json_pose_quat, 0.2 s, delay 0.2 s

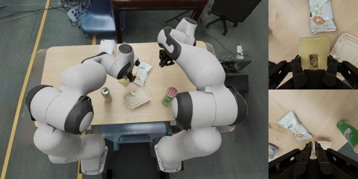R 503 -214 242, -17 28 -95, -86 -51 0, 10. L 452 20 151, -2 2 -100, -63 -77 0, 55. Camera -19 -11 1130, 37 -2 -93, -3 -100 1
{"right": {"position": [0.503, -0.214, 0.242], "rotation": [0.080, -0.858, 0.486, 0.144], "gripper": 0.010}, "left": {"position": [0.452, 0.020, 0.151], "rotation": [0.005, -0.942, 0.336, 0.011], "gripper": 0.055}}

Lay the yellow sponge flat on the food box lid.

{"left": {"position": [0.351, -0.041, 0.132], "rotation": [0.003, -0.858, 0.514, 0.001], "gripper": 0.015}}
